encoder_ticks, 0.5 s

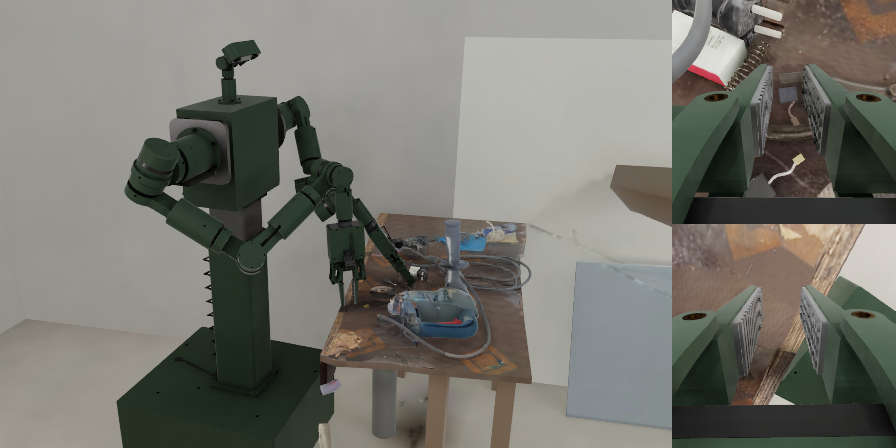R joints 149 -98 49 78 37 -122 -68, 450 -215 78, 4 4 -100, -85 -53 -6, 25. L joints -118 -121 152 -59 24 99 -89, 542 95 20, 51 26 -82, 45 -89 0, 20. Camera 943 -1678 857, -32 88 -34, 94 34 0
3743,929,2604,2934,2471,661,1271,25,708,669,3780,1382,2317,3175,1032,20

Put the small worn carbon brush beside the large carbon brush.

3743,929,2604,2934,2471,661,1271,27,708,669,3780,1382,2317,3175,1032,8
